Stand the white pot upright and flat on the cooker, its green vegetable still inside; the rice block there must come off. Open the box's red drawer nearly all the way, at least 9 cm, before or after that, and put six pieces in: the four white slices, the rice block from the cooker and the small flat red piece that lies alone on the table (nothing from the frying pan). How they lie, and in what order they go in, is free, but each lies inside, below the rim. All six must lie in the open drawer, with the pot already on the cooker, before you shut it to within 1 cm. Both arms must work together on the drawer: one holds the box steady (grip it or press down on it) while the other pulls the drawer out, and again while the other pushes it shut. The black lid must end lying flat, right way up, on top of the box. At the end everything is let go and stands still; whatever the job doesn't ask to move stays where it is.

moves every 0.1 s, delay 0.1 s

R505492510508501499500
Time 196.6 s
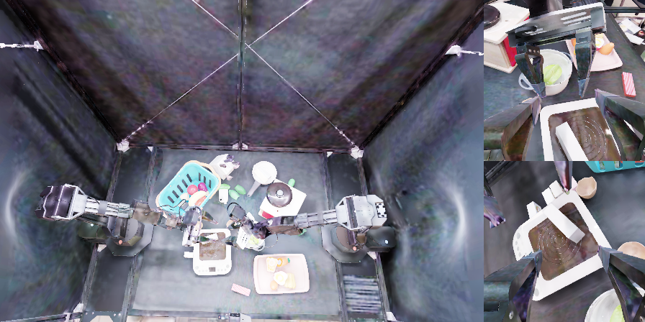C565 R489781302422562500533541585059 L483767302591539484487490401060

R511483520515503498500
R523473526521501494490 L506505507501496506500
R533467528524500489490 L510513513502491513500
R544472519519496484487 L515512518502487519494
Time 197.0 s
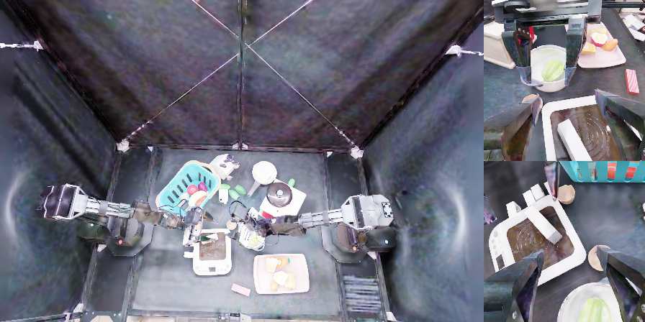C565 R494777309426566514535519592053 L484769304589544488491491401060

R552480509516493479492 L514511520501484523494
R553484493509487479490 L509507517501484525493
R553488484505482479494 L504506512500485527495
R550490474500478481492 L497503503498487528493
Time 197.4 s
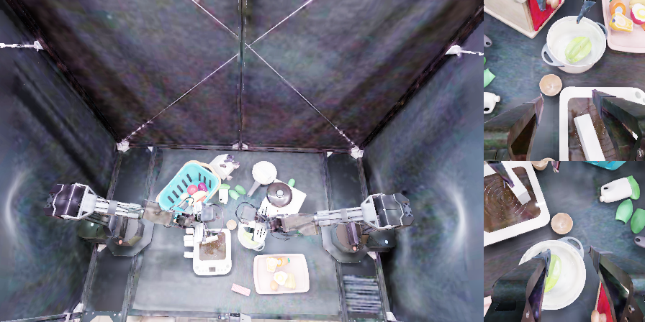C565 R512772312443580520523491597039 L487775310572569504512494401052

R548490469497476482495 L491499497497489528495
R544488464495474486493 L485495490496490529494
R542487461493473488495 L481492484495492529500
R533489465493477492495 L477486478494495529494
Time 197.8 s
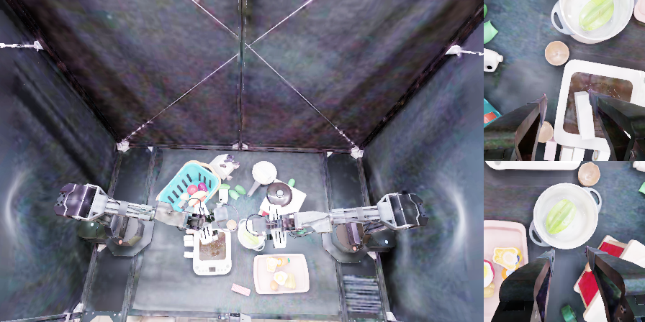C565 R531768300461592500485493599029 L481777308537593509529498404044

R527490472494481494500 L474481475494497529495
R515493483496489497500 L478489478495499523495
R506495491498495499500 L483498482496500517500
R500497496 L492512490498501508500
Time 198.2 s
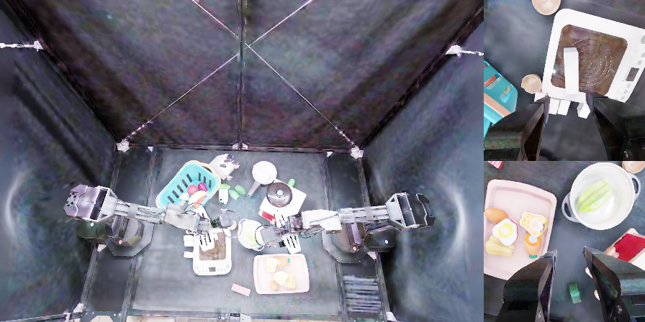C565 R538766294467594490469499595027 L472776301508600504532501405038

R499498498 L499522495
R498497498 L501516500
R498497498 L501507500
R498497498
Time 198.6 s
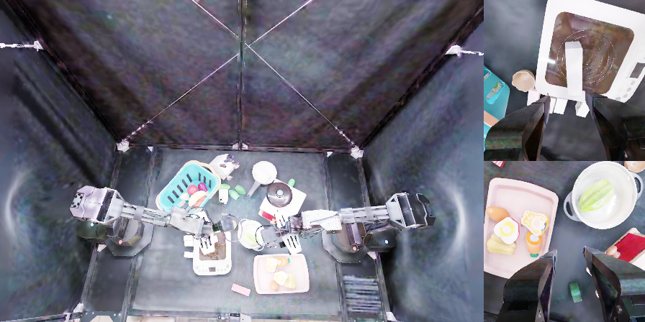C565 R539766294467594490469500595027 L471782299503600503531502405038

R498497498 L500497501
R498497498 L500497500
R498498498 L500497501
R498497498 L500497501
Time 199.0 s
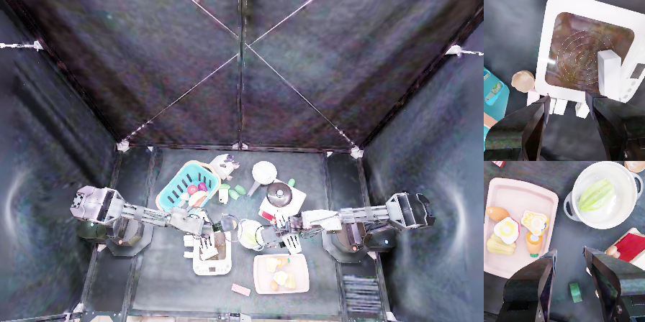C565 R539766294467594489469500595027 L471782299503600503531502405038

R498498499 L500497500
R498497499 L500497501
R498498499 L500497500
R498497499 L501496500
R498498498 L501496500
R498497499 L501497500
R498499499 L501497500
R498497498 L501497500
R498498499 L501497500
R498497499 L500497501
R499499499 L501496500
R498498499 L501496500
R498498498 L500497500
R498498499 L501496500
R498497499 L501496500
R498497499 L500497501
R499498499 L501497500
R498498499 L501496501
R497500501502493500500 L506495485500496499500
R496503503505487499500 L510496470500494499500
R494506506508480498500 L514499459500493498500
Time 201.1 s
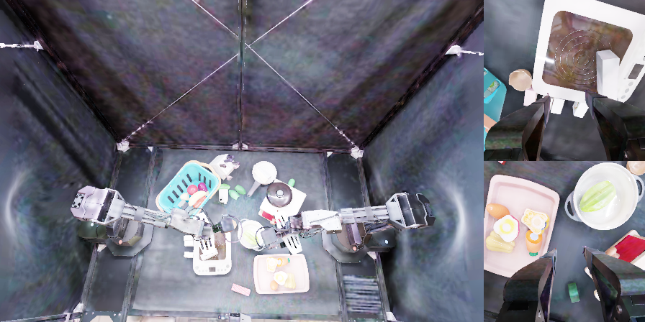C565 R539766293468594489463498593027 L471782297502600503534502406038

R492506509510476498500 L515503458500493498500
R491505510511474498500 L512513473500496498500
R491505510511473498500 L508522489
R491505509511473498500 L505524499
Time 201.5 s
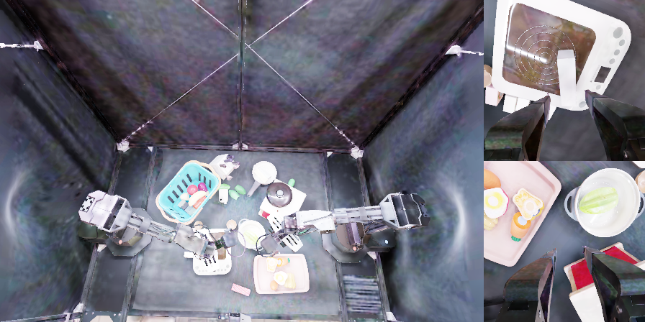C565 R538769296475596491435490575027 L475786284503600503540502408038

R491504509510473499500 L503523501
R491504508510473499500 L501515502
R492506507511473498500 L500506502
R493506506511473498500 L500501502500499499463
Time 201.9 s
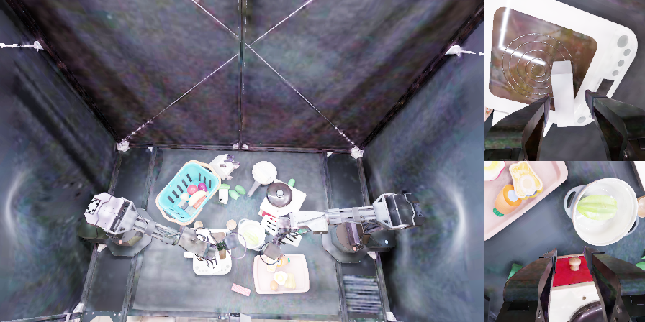C565 R537772299480598495412484545027 L476793284504600503540501408038

R493506505511473498500 L501499502500499499463
R491510505508480499500 L500499502500499500478
R490516506506486499500 L501498502500499499481
R489524504503493500500 L500498502500499500481
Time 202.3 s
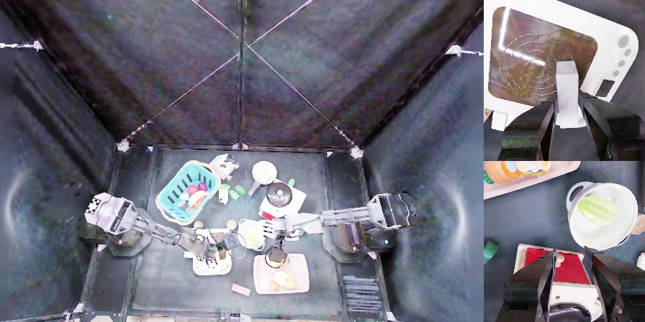C565 R535776301483599501403483515027 L476793284504600503540501408020

R490531503501497500500 L501498502500498499481
R495524502 L501478499
R498513502 L501458497500499498490
R501505502 L504459494500510497490
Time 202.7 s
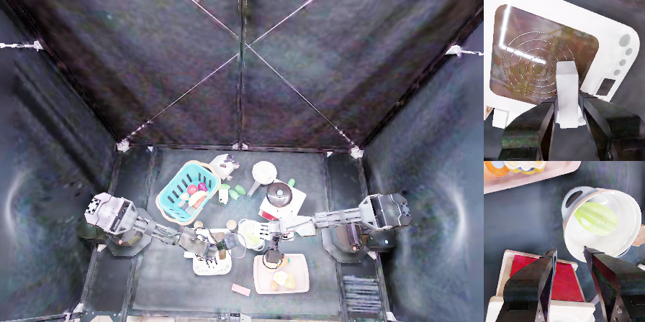C565 R532783302483598502402483510027 L475789284502600504541503409020

R500503502 L505469491499521496490
R500502502 L504482491500528497490
R500502502 L505484491500529497490
R500502502 L505486490500529497490
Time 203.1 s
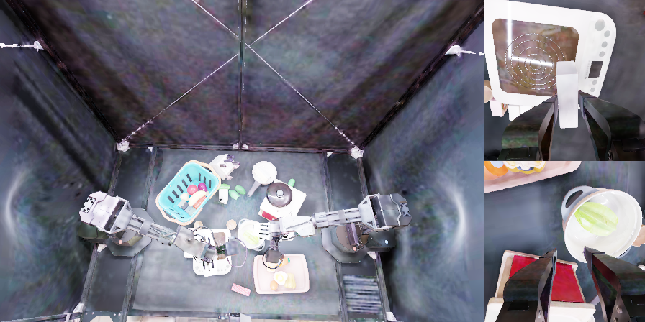C565 R532783302483598502402483510027 L476784281504600502511502401020

R500502501 L505489489499529498490
R500502501 L506490489499529498490
R500503501 L505491488500529498490
R501502502 L505493487500529498490
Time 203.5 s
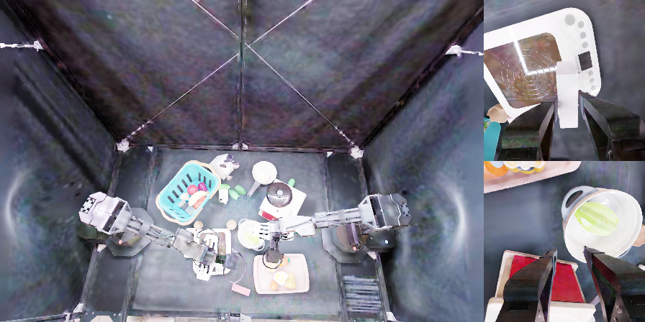C565 R532783302483598502402483510027 L476782278505600500478501402020

R500502502 L504495486500530499490
R501503501 L506494486500530499490
R500502502 L505493487500529499490
R500502501 L505492486499529498490
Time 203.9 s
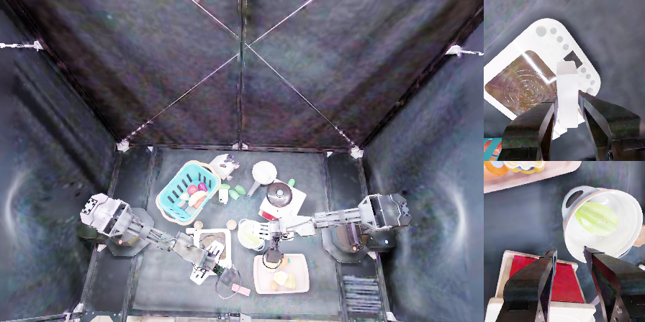C565 R532783302483598502402483510027 L477782274504600499443501418020

L505492487499529498490
R500502501 L505492489499523499490
R500502501 L505493490499518499490
R499501502 L503493493499510499490
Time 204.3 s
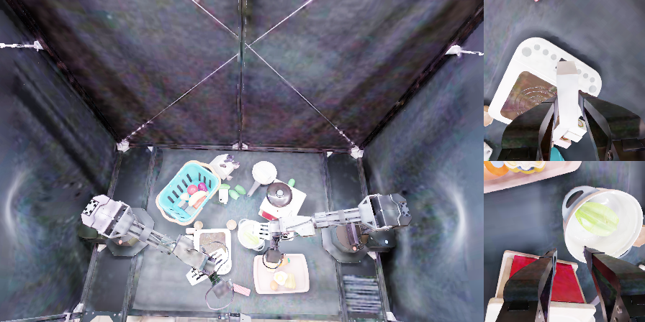C565 R532784302483598502402483510027 L478781270503600497418500443020

R500502501 L503493495499504498490
L502494497
L503494498
R499501502 L503494499
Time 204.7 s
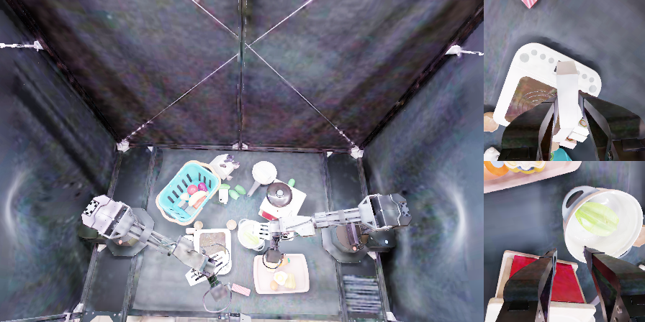C565 R532784302483599502402483511027 L477781269503600496416500446020

R500502502 L503495498
R501502501 L504494498
L503495499
L503494498
L503494499
L504494498
L503495498
L503494498
L503494499
L503494499
L503495499
L503494498
L503494499
L503494498
L503494498
L503495499
L503494499
L503494498
L503494499
L503494498
R500512500 L504494494499507499490
R499526501 L505494490499514498490
R498530500 L506494483499522498490
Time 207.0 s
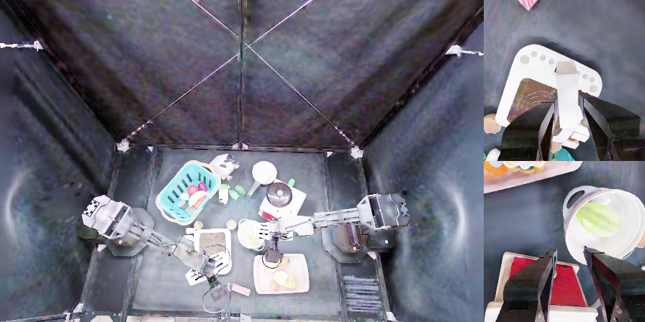C565 R532786302483599502402483511027 L478781269503600496413500451020

R497527501 L506494478499527499490
R497525501 L506493477499529499490
R497524501 L505494477499529499490
R498516501 L505493477499529498490
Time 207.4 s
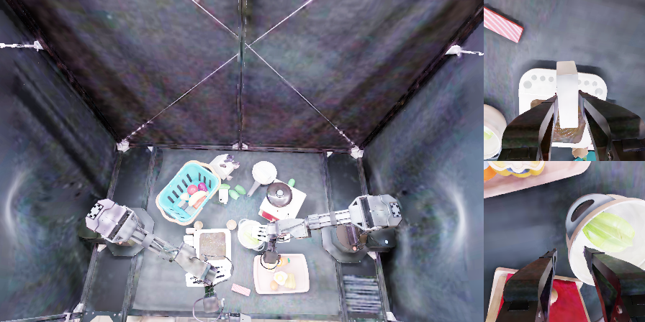C565 R531797302483599502402483510027 L479781261501600495401500487020

R499507500 L506493477499529498490
R500502501501501500473 L506495480499529499490
R501500501501501500473 L504497482499529499490
R500500500500500500486 L504506482499522499490
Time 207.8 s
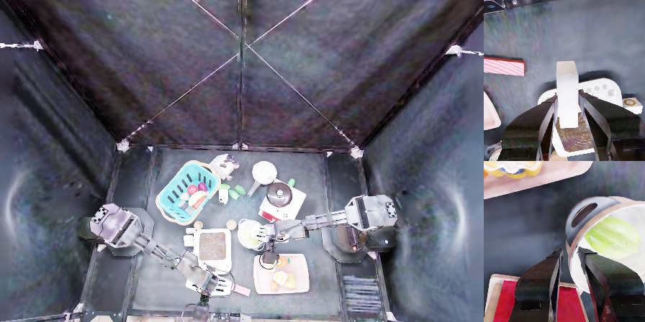C565 R531799303483599502402483511009 L480782256499600495402500520020

L505514482499516499490
L504527487499508499490
L504533491498503499490
R499488498 L501530497
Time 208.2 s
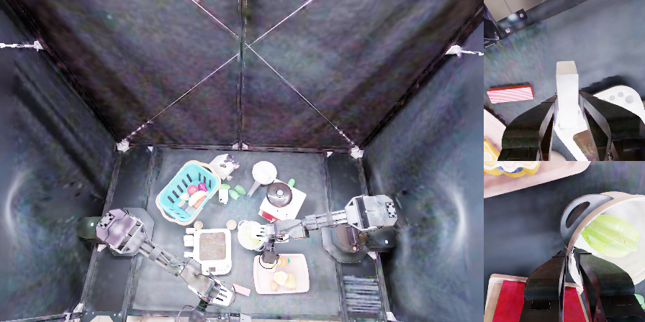C565 R531799303483599502402483511004 L481791251498600495407501538020

R497476497 L501523499
R491464494 L501517499
R481455491500500504497 L500515499
R478458490500500504497 L500508499
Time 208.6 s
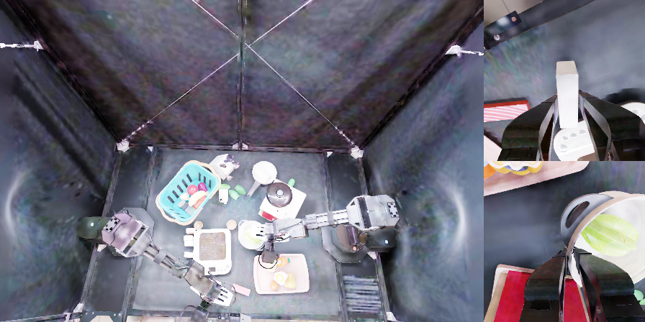C565 R531793302487599502402486511004 L481799251498600495408500538020

R477463489500500504497 L500502499
R483475492 L500498499499500499517
R490486495 L499497499499500499517
R494492497 L500497499499500499514
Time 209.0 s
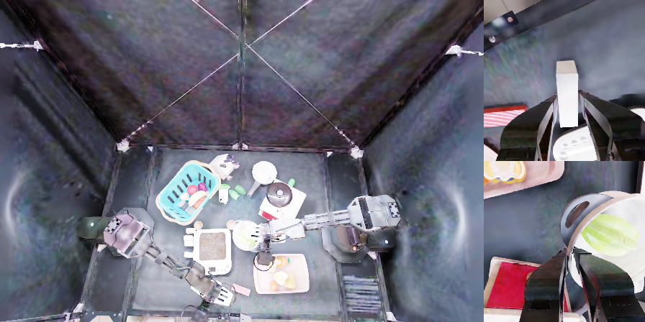C565 R525784300485599502402485511004 L481801251499600494407501538034

R494492498 L500495500
R494493498 L500495500
R494493499 L500495500
R494494498 L500495500
R495495497 L500495500
R494494498 L500495500
R494494498 L500475499
R495494499 L501454499498500498500
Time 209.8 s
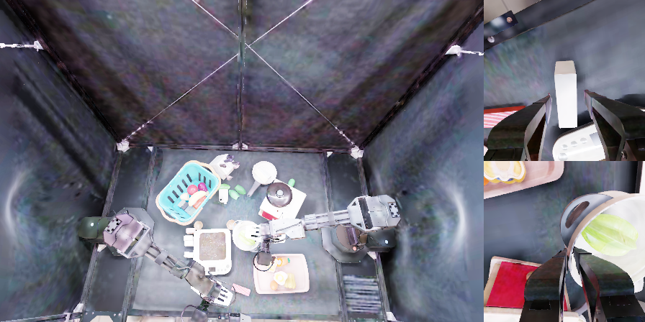C565 R525784300485599503402484511004 L481801251498600495407500538035

R496494498 L497432503498500497500
R497496499 L494420508498499497500
R497496498 L478432523499496498500
R498497498 L464447537500493498500
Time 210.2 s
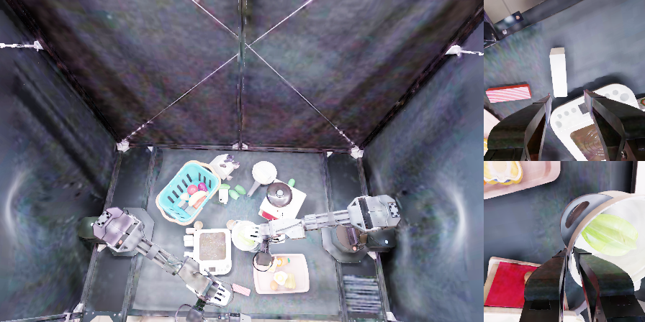C565 R524783300484599503402484511004 L478783253498600495408500539035

R499498499 L454465549501491499506
R498498499 L448476554501491499506
R499498500 L446481554501492500505
R499498499 L445484553502492500500
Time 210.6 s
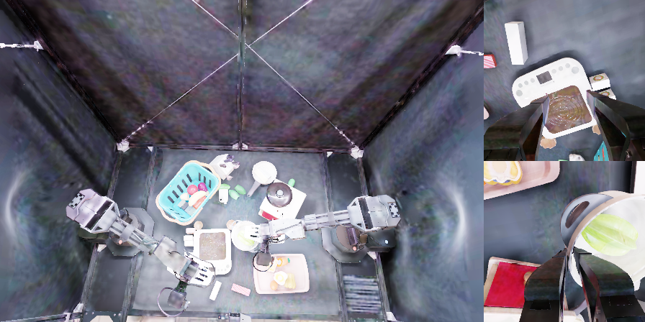C565 R524783300484599503402484511004 L462772268499600496405500531041

R499498499 L445486553502492501500
R499498499 L444487552502492501500
R499498500 L454489543502493501500
R498497500 L463492534502495501500
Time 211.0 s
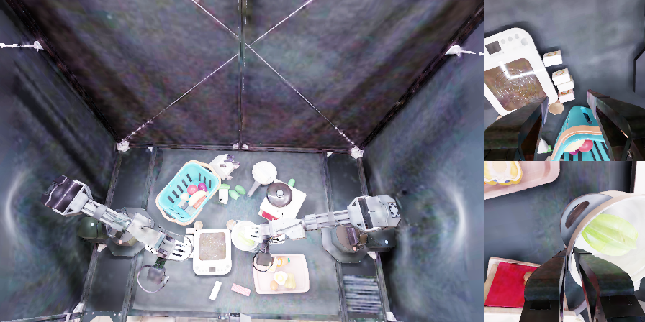C565 R524783300484599503402484511004 L444766286499600498403500523042

R498497500 L479496520501497502500
R499498499 L490499510
R499498499 L496502504
R498497499 L498501501
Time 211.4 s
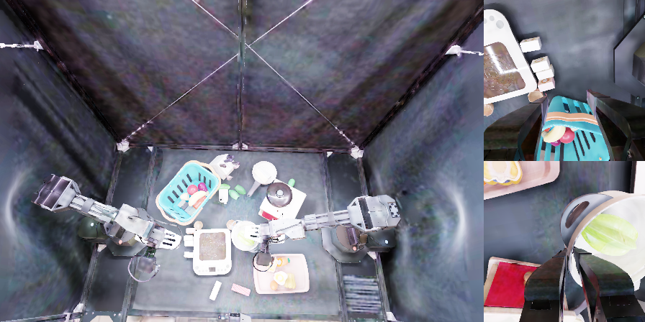C565 R524783300484599503402484511004 L437764292499600500402499520042

R498498499 L499502501
R499497500 L499502501
R499498500
R498497500
R498498499
R498498500 L498501500
R498497499
R498497499
R499498500
R499498500
R498498500
R498498500
hold
R499498500
R499498499
R498498500
R499498499
R499498499
R499498499
R499498500
R498497499
R485498493500505500497
R471497488500511501497
R455498480500517500497
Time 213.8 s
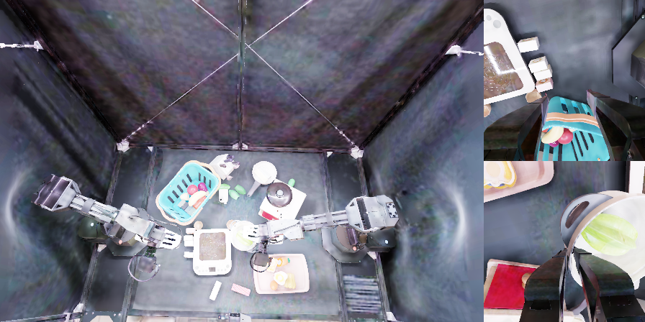C565 R520783298484599504403484518004 L436765293498600499402498519042

R443498475500521501497
R438497473500523501497
R437497472500523500497
R446499477500520500497
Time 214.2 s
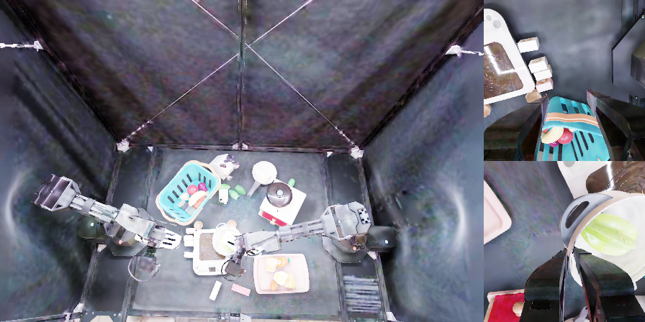C565 R499784289486599508412484545004 L436765293498600499402498519042

R455499480501517501497
R473507488501510501497
R486515494501504502497
R495514498
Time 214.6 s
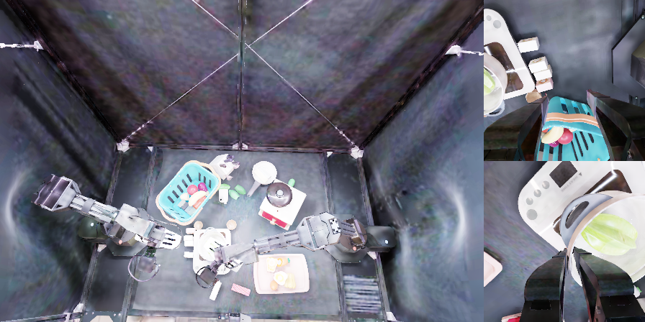C565 R488788284489599511420484558004 L436765293498600499402498519042

R497510501
R500507501
R502504501
R501503502500500500517
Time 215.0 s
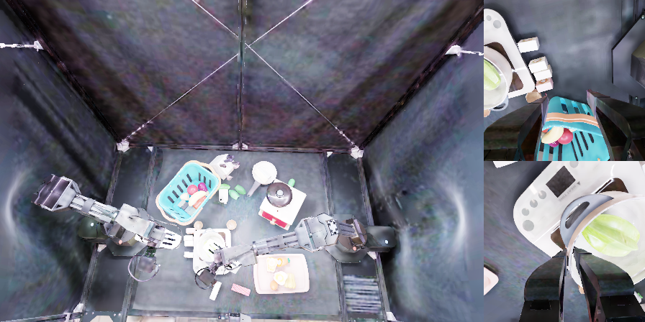C565 R487790283486598512421482558004 L436765293498600499402498519042

R502502501500500499517
R502501501500500499512
R502499503
R500496501
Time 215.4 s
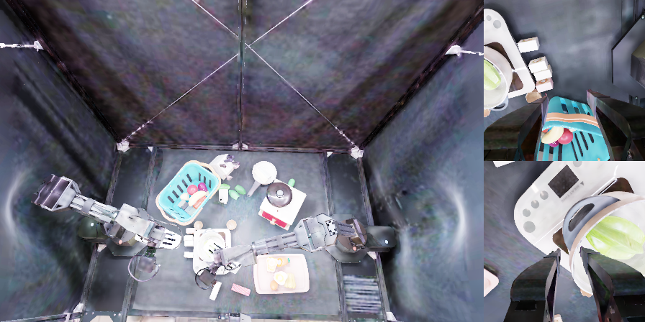C565 R487792283488599512420483558019 L436765293498600499402498519042

R500496502
R501496502
R503478499
R505459498499500502500
R517446505497504503500
R528437512495508504500
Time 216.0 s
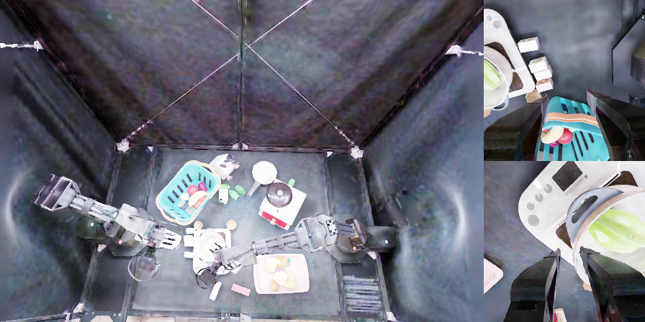C565 R490786283490599511421485559019 L436765293498600499402498519042

R545450528493513502500 L518502499504502499500
R557467542491518500500 L538503498507505498500
R561478550490521500500 L559502495510507497500
R562481550490522501500 L571501495513507495500
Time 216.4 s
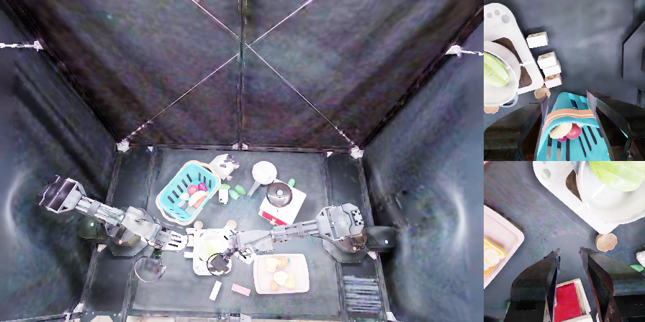C565 R505774291491599505431490572019 L444765293499600505402498522042

R564484547491521500500 L579499496514507494500
R565485545491520500500 L581498497514508493500
R565488545490520499500 L581498503514508493500
R564489544490520499500 L581498508514508493500
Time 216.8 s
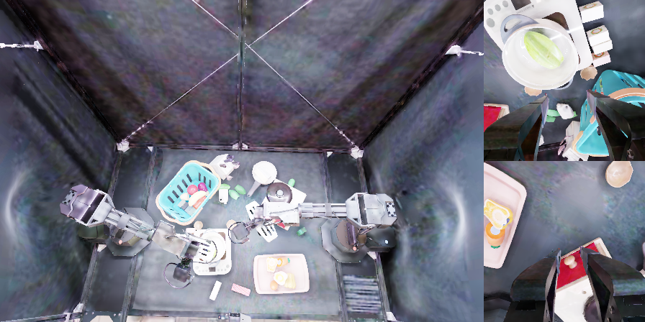C565 R526769308492600496451500587019 L471766292505598521405499531042

R564491544489521498500 L579500515515507493500
R562493542489522498500 L579500522515506492500
R561500545490520498491 L577500529514506492500
R560507548491519498491 L577500533514506492500
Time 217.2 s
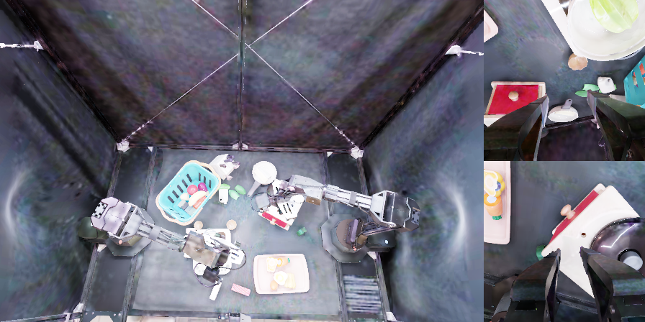C565 R549765326491598484479513597016 L502769297516591538409499541042

R554513546490518498489 L571499533514506492500
R549517544490518498494 L566500531515506492500
R534524528493512498494 L554504525510504494500
R520532514495506499500 L542508521505502495500
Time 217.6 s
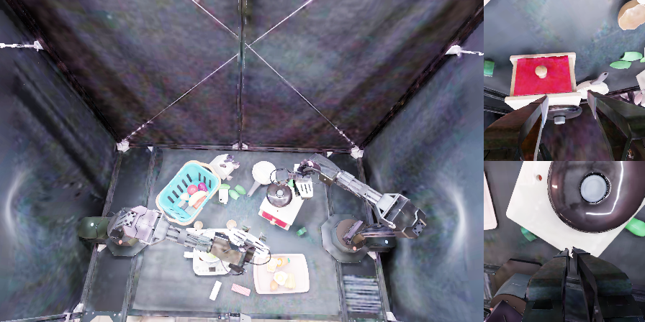C565 R566769342488597478500522597000 L525774306525583550412497548042

R507532501497501499500 L532511519502500496500
R504527498 L526513517500500496500
R503517497 L516506511
R504510497 L509494508500500497500
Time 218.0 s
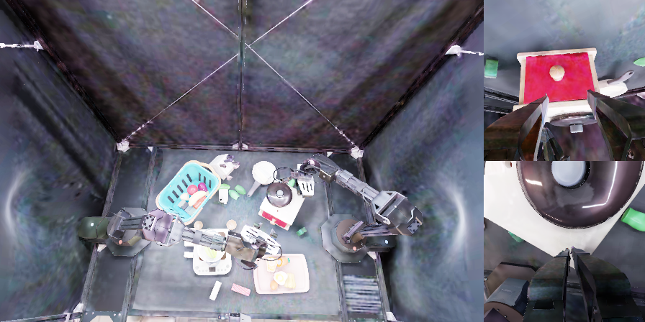C565 R567777343488597477501523597000 L534782311526582551413497549042

R503507498 L504487503
R504506498 L503487502
R503505497 L502486503
R503504496 L502488502
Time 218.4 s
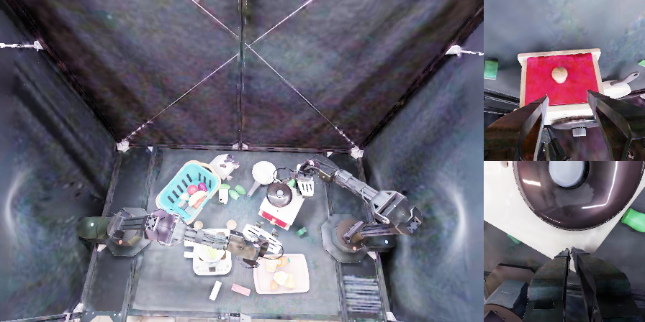C565 R567778343488597477501523597000 L535782311526582551413497549042

R503504497 L501489501
R503505497 L501489502
R503504497 L502488502
R503504497 L501488502
R503504497 L502488502
R503504497 L502487503
R503505497 L501487503
R503504497 L501488502
R504505497 L501488503
R503504497 L502487503
R504505497 L502488502
R504505497 L501488503
R503505496 L501487502
R503504497 L501488502
R503504498 L502487502500499497500
R503505497 L501489503
R503504497 L501488502
R503504497 L501488503
R503504497 L501488501
R504508497 L501487503
R503512496 L501487502
R504515498 L501488502
R503516497 L501489502
R503514497 L501488503
R503512497 L501487502
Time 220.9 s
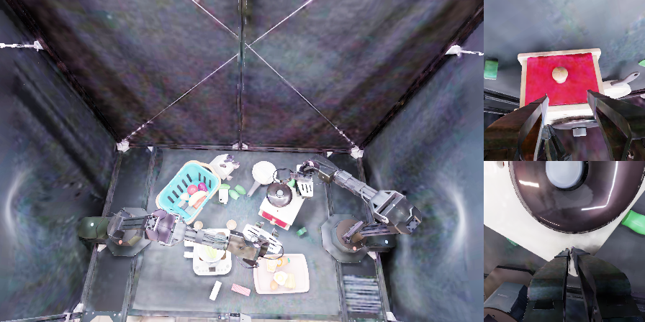C565 R566779343487596477501523597000 L535782311526582551413497549042

R505510496 L501488501
R505509496 L501489502
R505509498 L501488502
R504508498 L501487502
R505508497 L501488502
R505508496498500498500 L501488502
R505507497 L501488502
R505506497 L501487502
R504507496498499498500 L501488503
R505507497 L501488502
R505507497498499498500 L502487502
R505507496498500498500 L501487501
R505507497498500498500 L502488502
R505507496498499498500 L501487503
R505507496498499498500 L501488502
R505507496498499498500 L501488502
R505506496 L501488503
R505507497 L501488503
R505507497498500498500 L501487503
R506507496498500498500 L501487503
R505508497498500498500 L501487503
R505507497498500498500 L501487502
R505507497 L501487502
R506508496497500498500 L501489502
R505507497 L501489503
R504508497 L501488502
R504508496 L501487502
R505510496498499498500 L501488503
R505509496498499498500 L501489502
R505509496498500498500 L501488503
R505509497 L501488502
R505509497 L507500507500498498500
R504509497 L514514512500497498500
R505509497498500498500 L515517516500496497500
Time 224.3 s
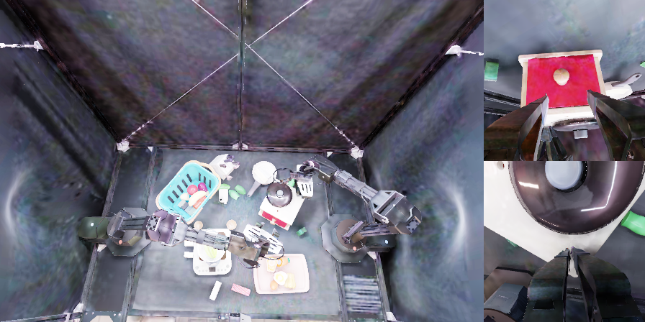C565 R566779343486596477501523597000 L536785311526582551413497549042

R504508497 L514514519500496497500
R504508497 L512507517500498496500
R504507497 L510505515500498497500
R504508498 L508498511500499496500
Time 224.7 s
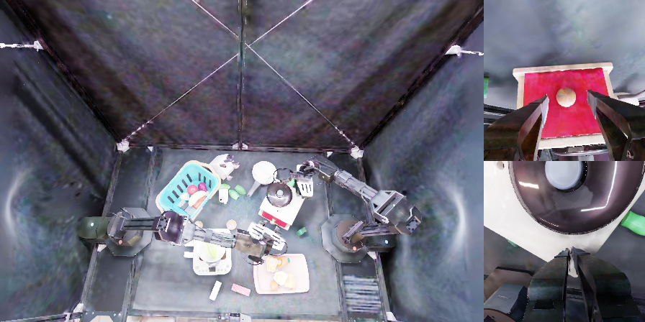C565 R566779343486596477501523597000 L540795316524582552411496546042

R505508497 L505491507500499497500
R505508496498500498500 L503488505500499497460
R504507497 L502488503500499497460
R505507497498500498500 L503486504500499497473
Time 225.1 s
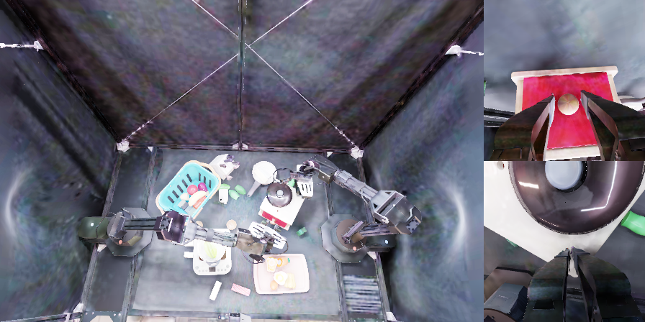C565 R566779343486596477501523597000 L540796317524582552411497546026

R505508496498499498500 L502487505500499497479
R505509496498500498500 L502487504500499497479
R505509496498500498500 L503487504500499497479
R505509496498499498500 L502487504500499497490
R505509496 L502487504500499497490
R505509497498500498500 L502487504500499497490
R505510496498500498500 L502486504500499497490
R505509497 L497483490500500496490
R505509496498499498500 L491481478500499496490
R504508497 L486480468499499496490
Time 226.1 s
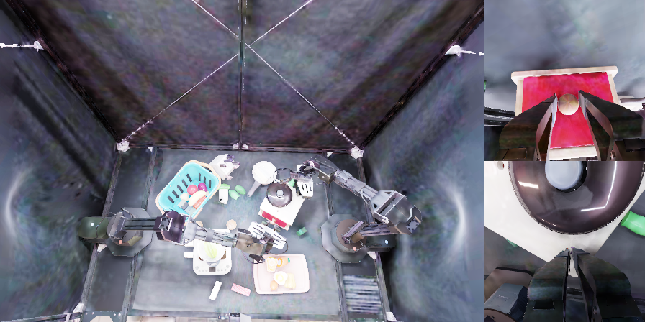C565 R566779343486596477501523597000 L539796315525582552411497546023

R504509496498500498500 L483482461499500496490
R505508497 L482483459499500496490
R505508496498500498500 L482485459499500497490
R505508497498500498500 L485485466499500497490
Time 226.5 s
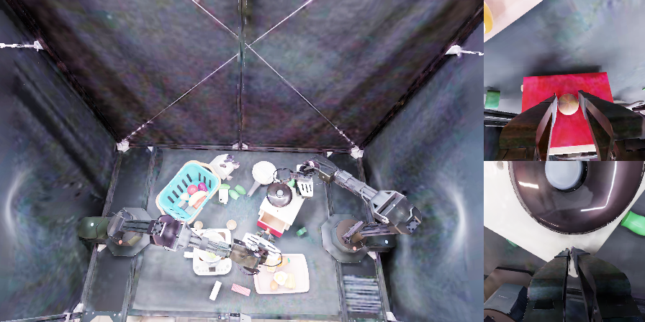C565 R566779343486596477501523597000 L533796304524581553411497546023

R505507497498500498500 L488485470499501497490
R506508496498499497500 L491486475499501497490
R505508496498500498500 L492485477499501497490
R505508496498500498500 L495486483498501497490
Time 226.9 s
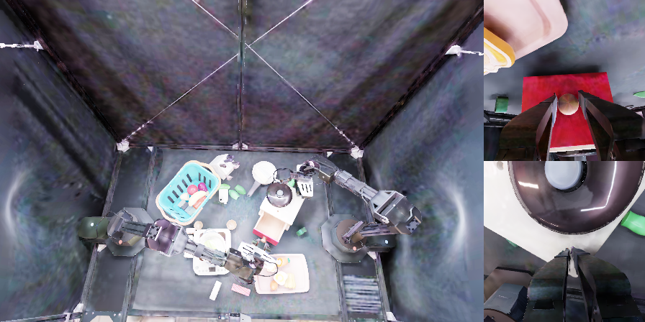C565 R566779343486596477501523597000 L530796297524581553411497545023

R504508496498500498500 L497486489499501497490
R505508496498499498500 L500485491499501497490
R505508496498499498500 L500486493499501497490
R505508497498500498500 L500485493499501496490
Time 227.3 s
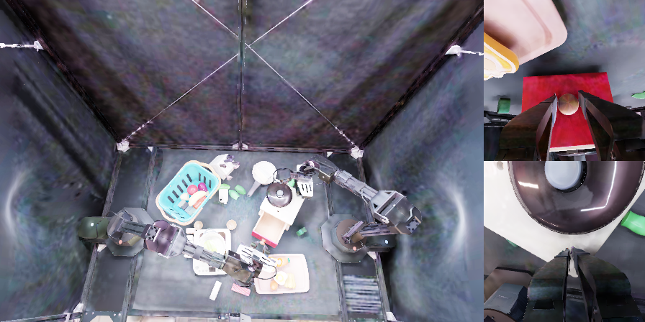C565 R566779343486596477501523597000 L529796295524581553411497545023

R505508496498500498500 L500485493499500497490
R505508496498499498500 L500486493499501497490
R505508496498500498500 L500486494498500497490
R505509496498500498500 L501486493498501497490
R505508496498499498500 L501486494499500497490
R505508497498500498500 L500485494499500497490
R505508497498500498500 L501486494499500497490
R505508497498500498500 L501485493498501497490
R505509496498499497500 L501486494498500497490
R505508497498500497500 L501486493498501497490
R505508496498500498500 L500485493499501497490
R505507496 L501485493498500497490
R505508496498499498500 L501486494499501497490
R504508496498500498500 L501484494499501497490
R505508496498500498500 L501486494499501497490
R505508496498500498500 L501485493498501497490
R505508496498499498500 L501486495499500497490
R505507497 L501484495498500497490
R505507497498500498500 L501486493498501497490
R505507497498500498500 L500486493499501497490
R504507496498500498500 L500485494498500497490
R506508496498499498500 L501485494499501497490
R505505498498500498500 L502483495499500497519
R505503498498500498500 L502483497499500497519
R504484497 L498466488498501497515
